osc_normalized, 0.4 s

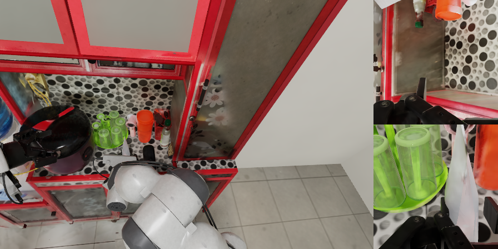R 574 58 104, 92 -5 -40, -7 -100 -5, 42. L 448 261 415, 62 -69 -37, 74 67 -1, 88. Camera -2 -12 1095, 59 -21 -78, -13 -98 17

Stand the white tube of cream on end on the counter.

[0.002, -0.002, -0.002, 0.000, 0.000, 0.000, 0.94, 0.000, 0.000, 0.000, 0.000, 0.000, 0.000, -1.00]
